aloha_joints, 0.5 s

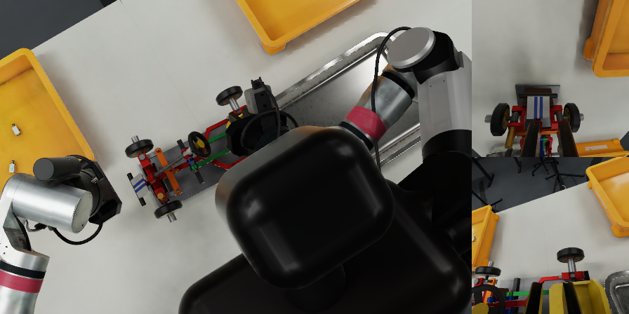R joints -65 -49 88 -136 12 97 32, 319 -91 197, 79 8 -61, -11 -95 -28, 20. L joints -44 63 -31 -112 67 78 -47, 341 200 165, 9 -24 -97, 100 0 9, 18. Camera 89 63 1285, 15 -9 -98, -53 -85 0
[-0.776, 1.091, -0.538, -1.947, 1.163, 1.364, -0.820, 0.37, -1.132, -0.853, 1.534, -2.366, 0.215, 1.688, 0.558, 0.41]

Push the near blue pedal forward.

[-0.776, 1.091, -0.538, -1.947, 1.163, 1.364, -0.820, 0.38, -0.916, -0.582, 1.611, -2.219, 0.546, 1.772, 0.518, 0.39]
